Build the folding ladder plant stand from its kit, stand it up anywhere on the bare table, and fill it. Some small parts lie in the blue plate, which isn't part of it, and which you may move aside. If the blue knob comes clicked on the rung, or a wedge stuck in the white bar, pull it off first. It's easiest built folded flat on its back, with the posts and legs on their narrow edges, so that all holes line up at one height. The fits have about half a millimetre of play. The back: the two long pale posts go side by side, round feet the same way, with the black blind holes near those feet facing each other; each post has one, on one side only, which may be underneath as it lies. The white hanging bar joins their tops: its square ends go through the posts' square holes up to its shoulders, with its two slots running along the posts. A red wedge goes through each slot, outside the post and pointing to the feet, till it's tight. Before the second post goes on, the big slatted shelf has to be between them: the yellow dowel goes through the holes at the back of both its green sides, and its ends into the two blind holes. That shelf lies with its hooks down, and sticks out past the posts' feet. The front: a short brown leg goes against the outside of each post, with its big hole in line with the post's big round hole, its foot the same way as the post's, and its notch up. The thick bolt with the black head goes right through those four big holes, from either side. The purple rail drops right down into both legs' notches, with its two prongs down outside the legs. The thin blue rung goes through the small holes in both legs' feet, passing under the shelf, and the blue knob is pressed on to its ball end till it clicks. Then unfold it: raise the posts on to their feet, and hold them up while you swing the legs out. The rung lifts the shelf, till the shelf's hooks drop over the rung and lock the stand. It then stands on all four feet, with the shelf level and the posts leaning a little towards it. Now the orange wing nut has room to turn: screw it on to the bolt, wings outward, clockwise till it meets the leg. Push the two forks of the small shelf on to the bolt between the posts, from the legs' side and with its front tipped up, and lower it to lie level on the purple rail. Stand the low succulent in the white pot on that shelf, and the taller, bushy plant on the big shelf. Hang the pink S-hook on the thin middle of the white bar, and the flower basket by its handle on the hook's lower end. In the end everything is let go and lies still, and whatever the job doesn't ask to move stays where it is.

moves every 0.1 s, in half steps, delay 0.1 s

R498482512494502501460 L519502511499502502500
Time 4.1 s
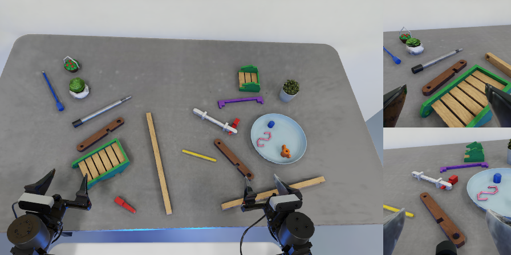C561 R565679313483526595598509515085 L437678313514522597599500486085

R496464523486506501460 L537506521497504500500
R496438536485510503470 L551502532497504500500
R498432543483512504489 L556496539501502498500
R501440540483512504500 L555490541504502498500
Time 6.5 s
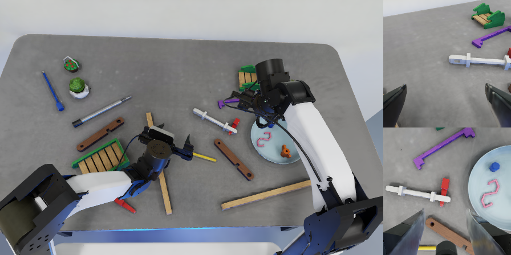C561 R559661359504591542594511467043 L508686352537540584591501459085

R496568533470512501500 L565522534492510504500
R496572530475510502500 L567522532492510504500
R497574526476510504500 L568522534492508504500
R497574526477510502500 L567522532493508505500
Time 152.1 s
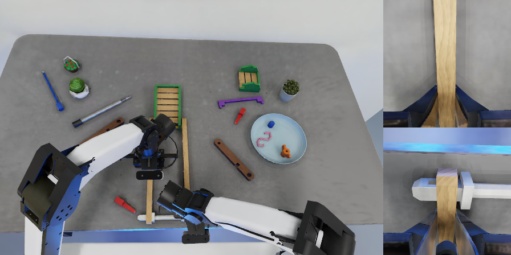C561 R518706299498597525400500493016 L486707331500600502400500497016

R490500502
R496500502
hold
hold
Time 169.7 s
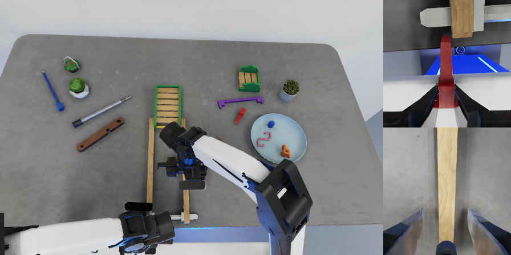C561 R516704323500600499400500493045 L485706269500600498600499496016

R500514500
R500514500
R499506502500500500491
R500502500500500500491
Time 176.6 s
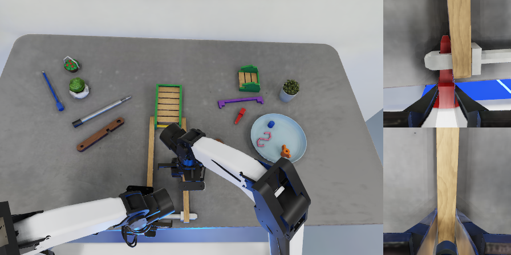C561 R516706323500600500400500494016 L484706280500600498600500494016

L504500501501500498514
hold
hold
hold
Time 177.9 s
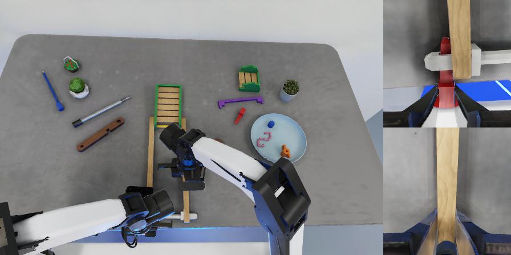C561 R516706323500600500400500493016 L484706280501600499600499495016

L500504497497502500485
L500504497497502500485
L502504501500500500490
L502504507
L503502513503500500490
L505500519505500497490
L507500526508500496490
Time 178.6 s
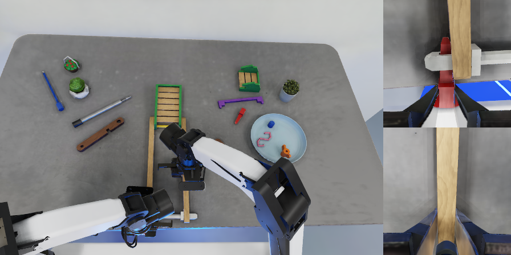C561 R516706323500600500400500493016 L484706280501600498600499495016

L509502533513500497490
L510500535513500497490
L512500539515500497490
L510498537517500496490
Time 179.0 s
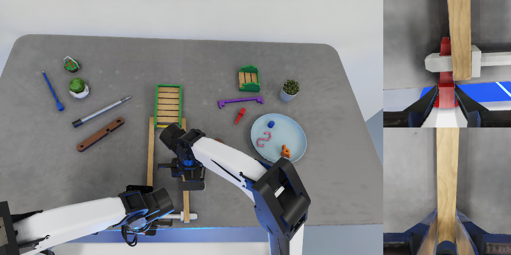C561 R516706323500600500400500493016 L484706280501600498600499496016

L510498537517500496490
L507502529513500497490
L506502524511500499490
L504502517508502499490
L504502517508500499490
L504504511506502499490
L501504506
L500504500502502501490
L500504500
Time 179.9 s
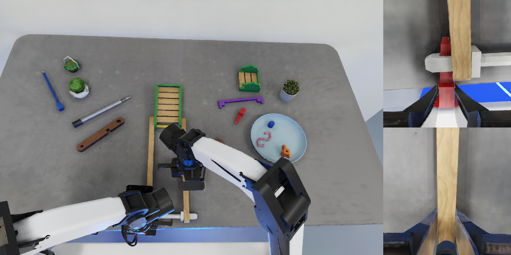C561 R516706323500600500400500493016 L484706280501600498600499496016

L500504500
L500504500
L500504500
hold
L500502500501502498517
L500502500501502498516
L500502500500500500514
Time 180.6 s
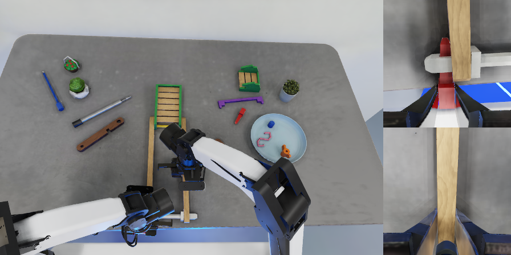C561 R516706323500600500400500493016 L484707280501600499600499495023

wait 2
L500496500
L500496500
R500500500500500500531 L500496500
R500500500500500500531 L500496500
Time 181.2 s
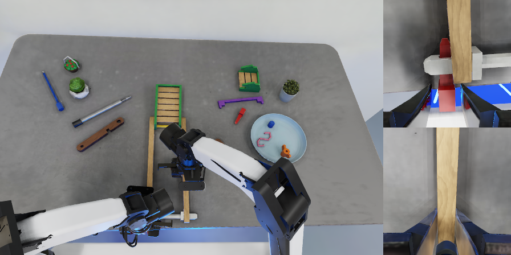C561 R516706323499600499400499493019 L484707280501600498600499494031

R504498508504502498525 L502496501
R515496526514504493506 L502496501
R518496528513506490500 L500496500
R518496528513506490500
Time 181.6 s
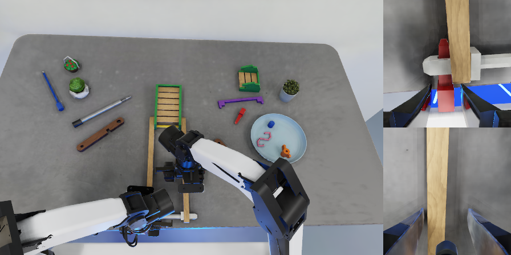C561 R513707319496600494401495491045 L484707280501600499600499494031

R518496528513506490500
R517478530515504492500
R517460530515504492500
R520444538516506493500
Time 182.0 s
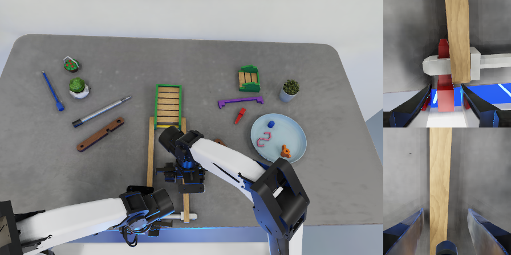C561 R514706319497600492401497490045 L484707280501600499600499494031

R523434548518508494500
R541444566522514492500
R558456583523520491500
R560466584525520489500
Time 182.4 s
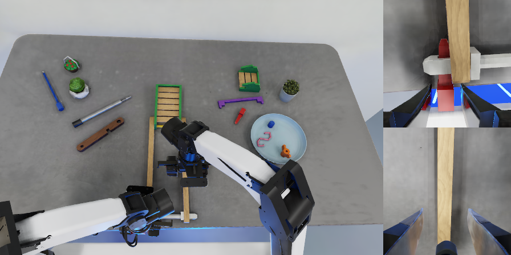C561 R517698322497600493400496494045 L484707280501600499600499495031

R565470588526520491500 L500486500
R566472589525520489500 L500472500
R569470595527520489500 L500466500
R571476596527520486500 L498466499
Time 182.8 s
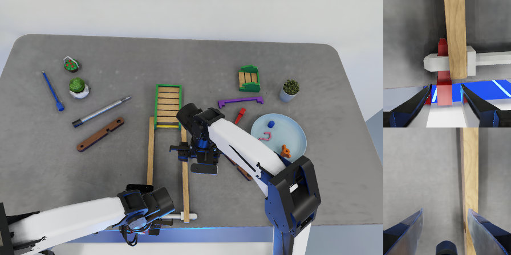C561 R525695332497600497400497504045 L485703281502600499600498495031

R572484592524522486500 L497464497
R574484593524522486500 L497464497
R576484593526522485500 L510476516499500502510
R576484593526522485500 L522486536499500502510
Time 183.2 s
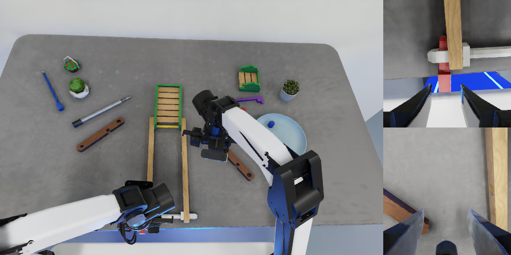C561 R534694342498600502401497514045 L485697281501600499600499495033

R576486593524522484500 L527492546500500500506
R578484591523522485500 L533494554
R577484588523522485500 L536498559500500500500
R579484587524522484500 L540500565500498500500
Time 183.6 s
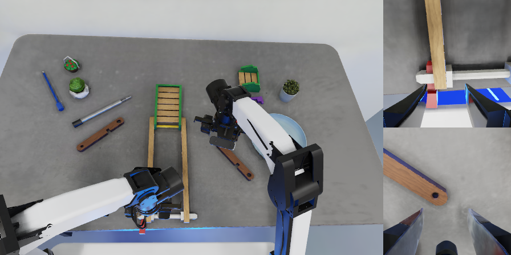C561 R544695355499600507403498525045 L492695293502600500600498497041

R561484567521518484500 L525500539
R564484567520518483500 L525500539
R571484575520520483500 L531500550499500502500
R584486583520524483500 L539502566
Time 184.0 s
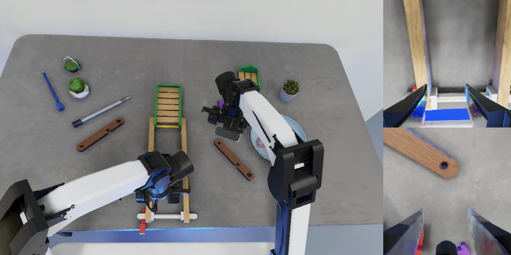C561 R550695363501599512405497531045 L498694302502600500600498499041

R571484562517520483500 L525502542
R565482557517518483500 L525502539497500500500
R562482560518518484500 L531500550
R574486567518522484500 L538502563497498500500
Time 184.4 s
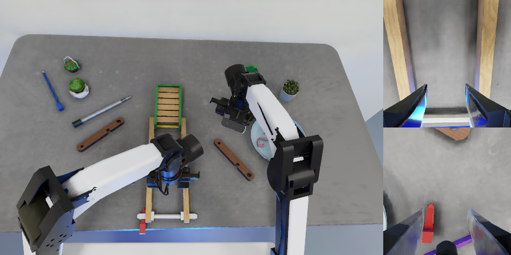C561 R556695370503599514407497537045 L503694311502600500600498500041

R567484554517520483500 L525504539
R556482542514516483500 L520504529
R546482536514512483500 L521502531499500502500
R547482537514514483500 L521504534
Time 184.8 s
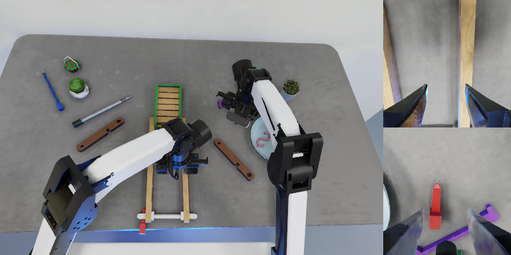C561 R561696375504599516409497542045 L509694320502600500600498502041

R549482535514514483500 L517506527
R547482531514514483500 L513506522
R545482527513512485500 L507506514
R542480527513512485500 L504506511
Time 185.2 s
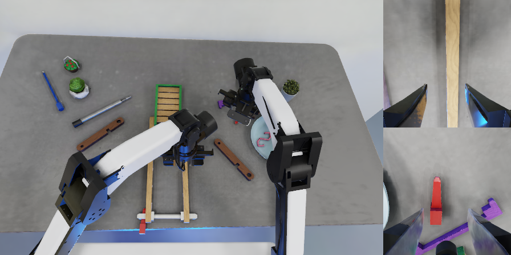C561 R562696377504598517410496544045 L513693325502600500600498503041

R539480525511510483500 L507506511
R539482522511510483500 L508506512499500502500
R539482522511510483500 L508508512
R539482522513510482500 L505506512
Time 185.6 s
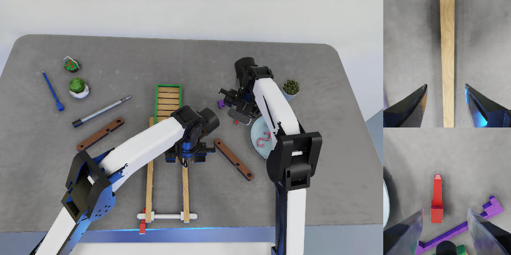C561 R563696378504598517410497544045 L514693328502600500600498503041

R539482522513510482500 L505508509
R539482522513510485500 L502508504
R536480522513510485500 L500508500
R538480524513510485500 L500508500
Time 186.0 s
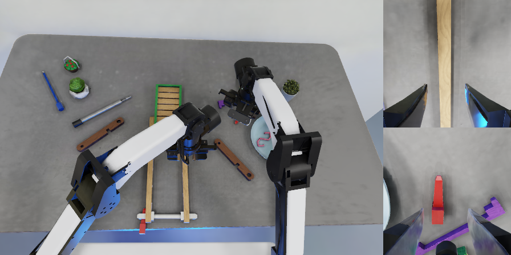C561 R563696377505599516410497544045 L515693329502600500600498503041

R536478525514510483500 L500506500
R536478525514510483500 L500506500
R536478525514510483500 L500508500
R538478524513510485500 L500508500
R536478525513510485500 L500508500
R533482520512508486500 L500508500
R530486514510508488500 L500508500
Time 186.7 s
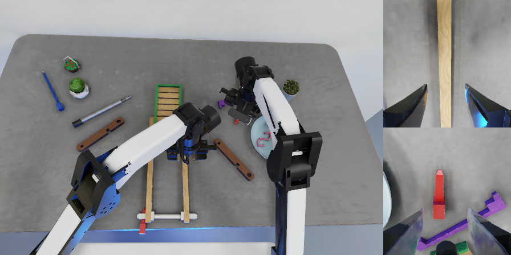C561 R564695379506598518411498545045 L515693329502600500600498503041

R530486514509508486500 L500508500
R530480517510506488500 L500506500
R530480517510506488500 L500504500
R528484516509506486500
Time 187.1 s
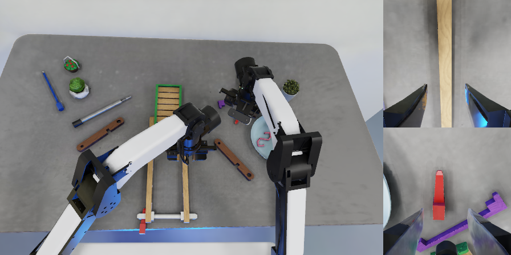C561 R564696379506598518411498545045 L515694329501600499600499503041

R528482516509506486500
R528482516510506488500
R528486513507506488500
R528484513509506486500
